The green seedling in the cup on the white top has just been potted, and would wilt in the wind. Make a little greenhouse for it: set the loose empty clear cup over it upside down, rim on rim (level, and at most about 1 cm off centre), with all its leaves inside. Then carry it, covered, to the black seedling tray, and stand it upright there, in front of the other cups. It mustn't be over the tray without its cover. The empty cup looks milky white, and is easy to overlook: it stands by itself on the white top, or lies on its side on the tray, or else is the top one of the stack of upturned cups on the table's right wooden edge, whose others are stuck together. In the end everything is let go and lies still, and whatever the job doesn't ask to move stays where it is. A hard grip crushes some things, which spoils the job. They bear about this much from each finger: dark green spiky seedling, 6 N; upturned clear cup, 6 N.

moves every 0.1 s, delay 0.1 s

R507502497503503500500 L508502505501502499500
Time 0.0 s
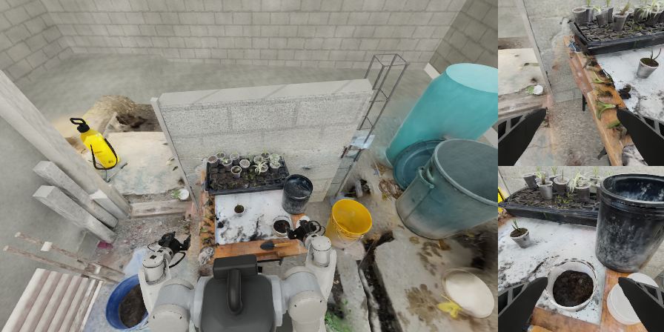C551 R551768370470559575593503536083e549756251 L405769357516559579598500480082e426755239

R515503494505505501500 L515504511502505499500
R527508487509509502500 L528508521504509498500
R538510483512513502500 L538511528505511498500
R544517479512516503500 L544513531506513497500
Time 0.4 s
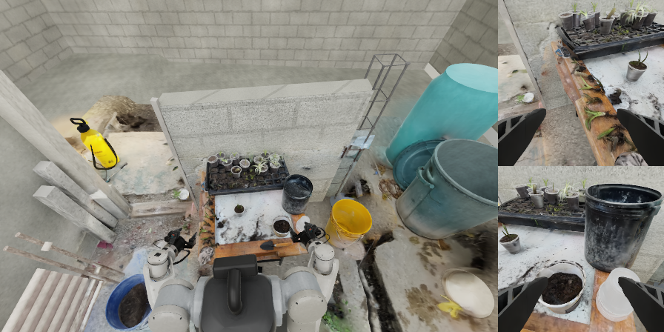C551 R559769367476549584596500527083e540755246 L415771363524556579596500471082e426756241

R545518481514516503500 L547514533506514496500
R529527495508511502500 L547515533506514496500
R514534508503506501500 L547515534506515497500
R501524515e509505506 L546515533505515497500
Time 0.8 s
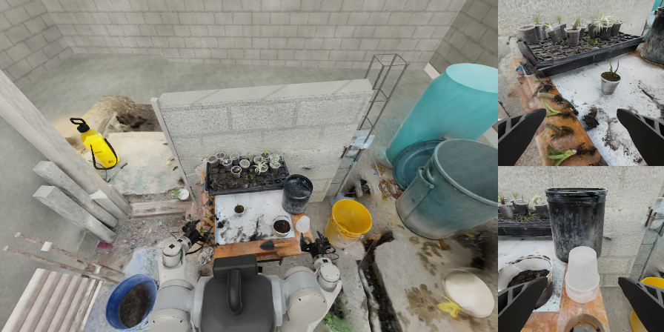C551 R573778362492536593600499509083e527752243 L435776376544546577587498452082e426760251

R498518512e512503502 L547515533506514497500
R497508506 L547516533506514497500
R499502502 L547517532505514496500
R500498502 L536522528503509497500
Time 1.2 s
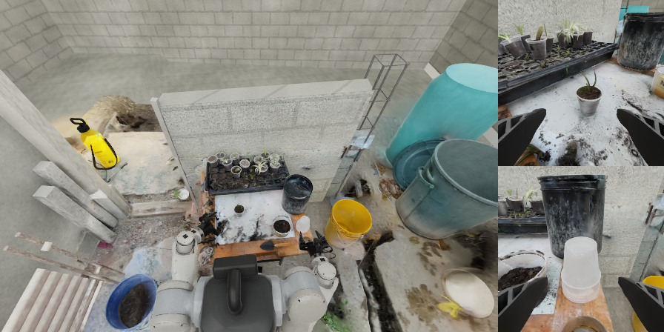C551 R573784365492535593600501508083e529754244 L455781389561537570575500434082e426762265

R500498502 L528528523501505499500
Re508498496 L517525516
Re509498495 L511518512
L505510506
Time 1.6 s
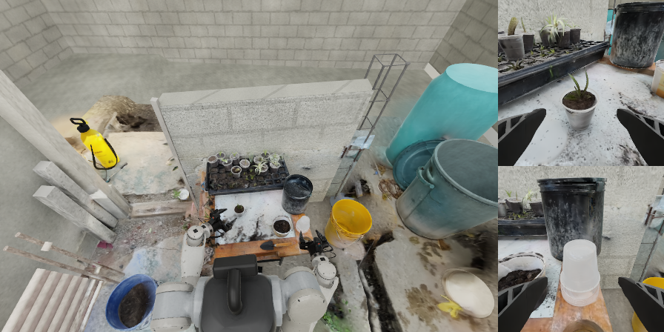C551 R573784366492534594600500508083e531754244 L465791397567534566570501429082e428762275

L503503502
hold
hold
hold
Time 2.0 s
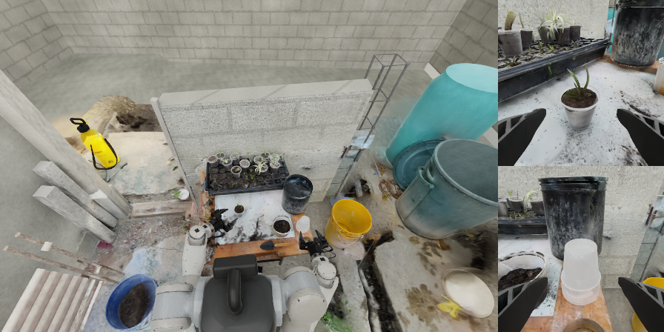C551 R573784366492534594600500508083e531753243 L466792398567534566570500429082e429762276

hold
hold
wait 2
R499503507 L504505505
R498506515 L508510510
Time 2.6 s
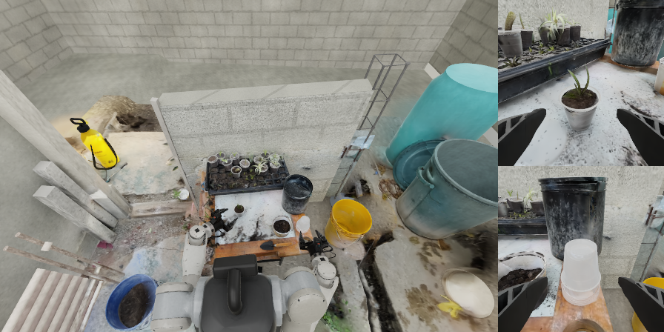C551 R573784366492534594600500508083e532754244 L466793399567534566570501429082e430762277

R497508523 L513516515
R496509526 L516520519
R496509527 L518520519
R496510527 L517518518
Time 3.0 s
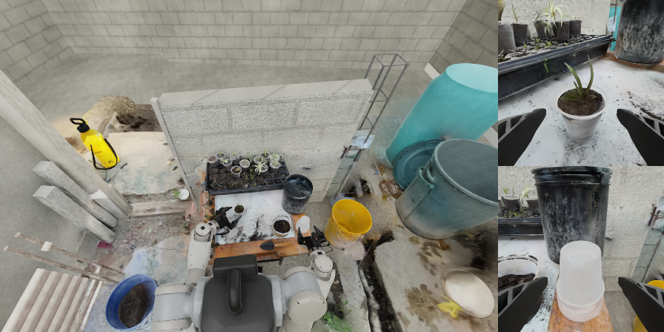C551 R572787375492534594600499508083e534757250 L472799405567534566570501429082e432761284

R497509523 L514513516
R497508519 L511509513
R498505510 L506505506
R499502504 L502502501
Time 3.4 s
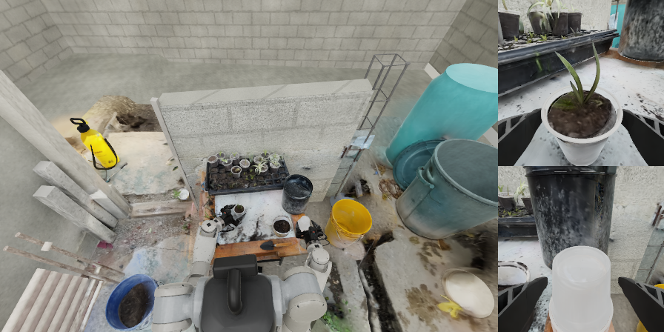C551 R571790384492533594600499509083e536759256 L478803411567534566570501429082e435760291

hold
hold
hold
hold
hold
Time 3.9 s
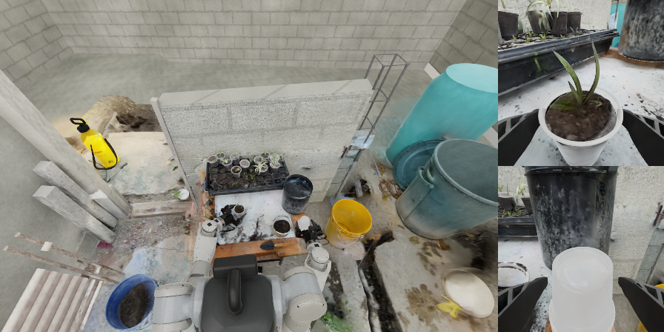C551 R571790384492534594600500509083e536760257 L478803411567534566570501429082e436760292

hold
R500500500500500500479 L500501500500500500478
R500500500500500500479 L500501500500500500478
R500500500500500500488 L499500500500500500488
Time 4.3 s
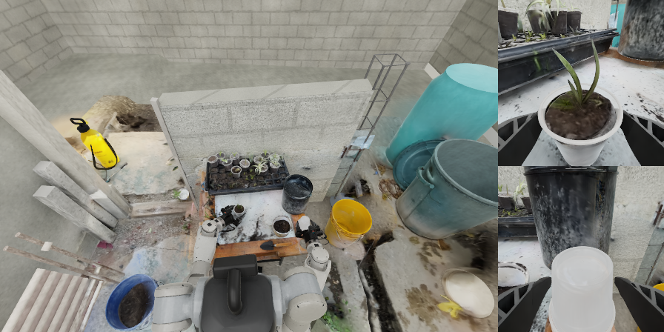C551 R571790384492534594600500509070e536760257 L478804411567534566570500429067e436760292

hold
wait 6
R500491500
R500482500
R500467500
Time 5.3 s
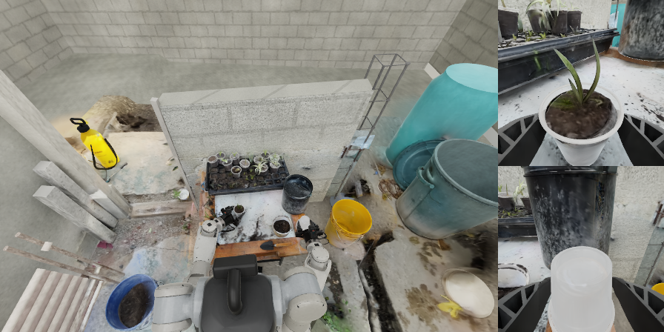C551 R571789384492534594600500508065e536760257 L478804411567534566570501429062e435760292

R500458499
R493455502501498499500
R485458504501496499500
R464474509501491500500
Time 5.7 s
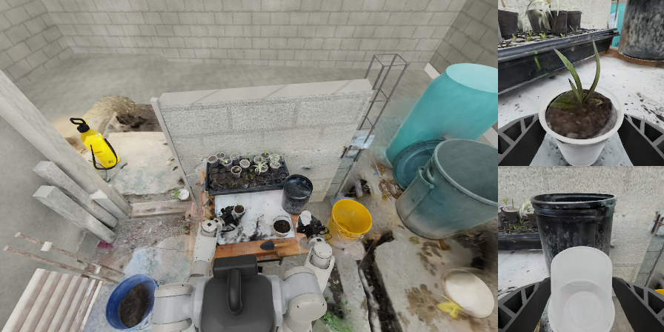C551 R570774385491535593600500510065e537760257 L478804411567534566570500429062e435760292

R448488513501488500500
R440497514500487500500
R440497514501486500500
R440498514501486500500
